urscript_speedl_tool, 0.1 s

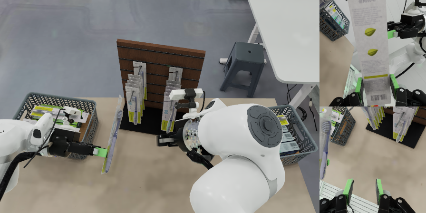R 42 612 326, -41 83 39, 91 32 27, 40. L -136 673 313, 98 4 -18, -4 -90 -43, 50. Camera 956, 3 81 59, 100 -3 0

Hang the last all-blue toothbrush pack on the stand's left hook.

speedl(in_tool([-0.054, -0.093, -0.138, 1.21, -0.40, -0.18]), a=5) # right
rq_move(130) # right
speedl(in_tool([-0.060, 0.090, 0.263, -1.17, 0.52, 0.31]), a=5) # left
rq_move(225) # left
